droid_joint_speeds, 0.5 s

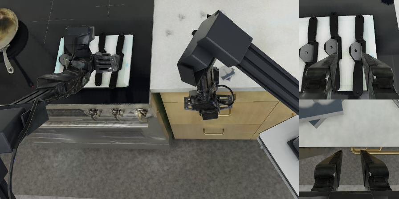R joints 35 58 37 56 -34 6, 295 -189 -79, 44 -24 -87, -46 -89 2, 30. L joints -25 37 14 17 -8 -10, 513 60 113, 63 -34 -70, -48 -87 -2, 40. Camera 2 3 850, 39 -2 -92, -42 -90 -16

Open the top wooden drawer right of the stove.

[-0.04, 0.08, -0.07, -0.04, -0.01, 0.01, 0.55, 0.01, 0.08, 0.05, 0.03, -0.23, 0.01, 0.39]
